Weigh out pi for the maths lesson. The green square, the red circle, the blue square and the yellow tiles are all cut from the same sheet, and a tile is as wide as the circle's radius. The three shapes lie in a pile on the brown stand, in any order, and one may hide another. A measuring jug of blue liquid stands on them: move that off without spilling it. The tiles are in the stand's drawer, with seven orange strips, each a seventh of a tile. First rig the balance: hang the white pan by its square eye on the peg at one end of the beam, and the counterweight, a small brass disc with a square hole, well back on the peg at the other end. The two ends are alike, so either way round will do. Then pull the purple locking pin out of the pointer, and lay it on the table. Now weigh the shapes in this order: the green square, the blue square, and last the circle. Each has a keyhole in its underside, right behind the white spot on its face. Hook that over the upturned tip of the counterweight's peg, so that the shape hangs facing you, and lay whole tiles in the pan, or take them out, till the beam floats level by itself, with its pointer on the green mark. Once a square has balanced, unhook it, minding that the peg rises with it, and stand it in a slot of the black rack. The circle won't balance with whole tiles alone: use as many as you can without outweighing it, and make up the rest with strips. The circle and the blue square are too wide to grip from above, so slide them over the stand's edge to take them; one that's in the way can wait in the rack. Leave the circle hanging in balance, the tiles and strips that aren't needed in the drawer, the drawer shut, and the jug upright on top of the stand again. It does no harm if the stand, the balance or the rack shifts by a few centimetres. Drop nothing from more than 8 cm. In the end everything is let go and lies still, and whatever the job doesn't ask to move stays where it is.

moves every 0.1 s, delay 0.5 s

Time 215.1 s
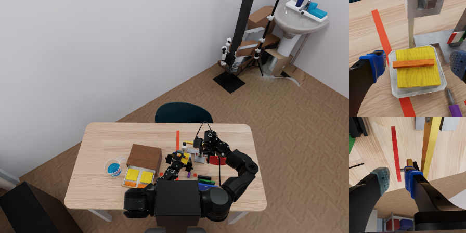C555 R547762371521597509519487597021e576717328 L509792377530549582593503463082e455753300

L465496475498496501484e481489464
L465502476498497501494e485488463
L465503475497497500500
L466503474497497501500
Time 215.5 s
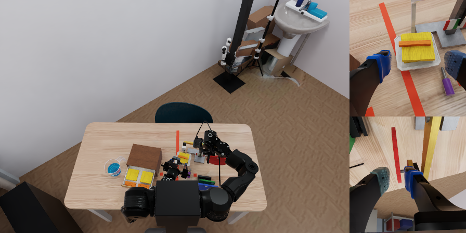C555 R547762371521597509519487597021e576717328 L501785365525550583595502470044e447752289

L466502476498498501500
L467502476498498501500
L466502476498498502500e485476474
L468501476498498501500e488475475
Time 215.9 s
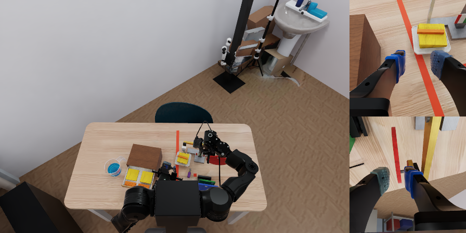C555 R547762371521597509519487597021e576717328 L490784358522551583597501474033e441747279

L467502474497497501500
L467502474497498501500
L468502475497498501500
L468502475497498501500
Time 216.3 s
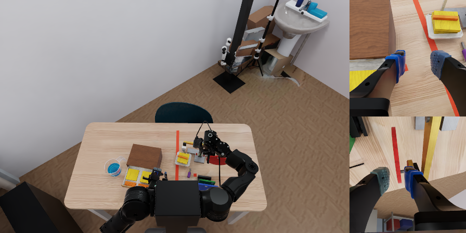C555 R547762371521597509519487597021e576717328 L476783349519551584597500477033e433738270

L468501475497499501500
L468501475497499502500
L468505475498498502500
L469509474498498501500
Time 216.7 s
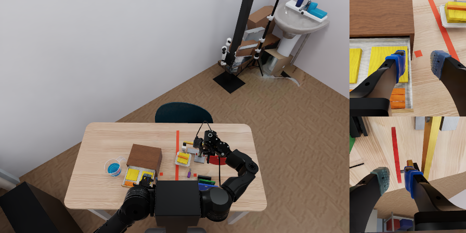C555 R547762371521597509519487597021e576717328 L464783340516552584598499481033e428727263

L470511477497498501500
L481507485497499501500
L489511492500500501500
L494514496
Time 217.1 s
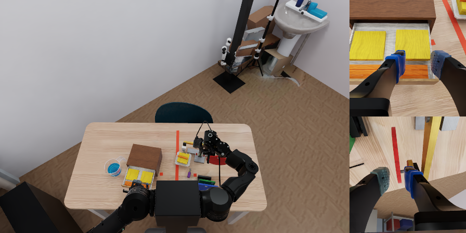C555 R547762371521597509519487597021e576717328 L453782332515552584599499484033e424718261

L493517497502500500500
L496511501503500500500
L496510501
L498507502502500499500
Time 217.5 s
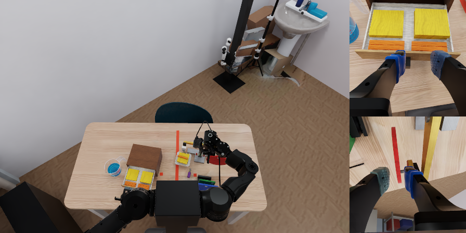C555 R547762371521597509519487597021e576717328 L447787326514554583599499484033e424715260

L497507501
L497507501
L498506501502500500500
L498505501
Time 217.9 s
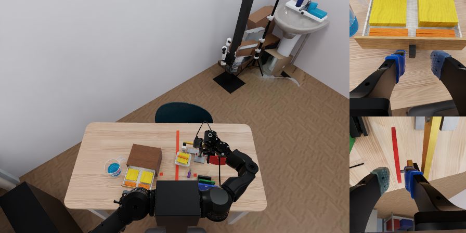C555 R547762371521597509519487597021e576717328 L445792325514552584599499484033e425719259

L499503501
hold
hold
hold
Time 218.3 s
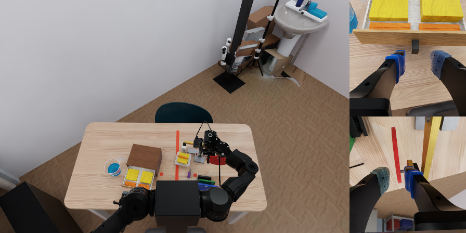C555 R547762371521597509519487597021e576717328 L444794324514551585599499484033e426721260

hold
hold
hold
hold
